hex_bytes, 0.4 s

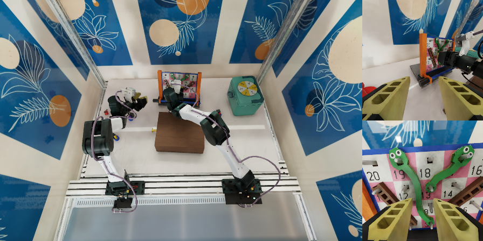R -34 829 716, 11 22 97, 99 5 -12, 36. L -232 799 624, 62 13 77, 78 -21 -59, 51. Camera 973, -1 87 50, 100 1 0

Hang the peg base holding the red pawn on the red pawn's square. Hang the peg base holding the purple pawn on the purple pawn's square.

8AB8386CE8538158109B36C86AF66F9E477E8A1694
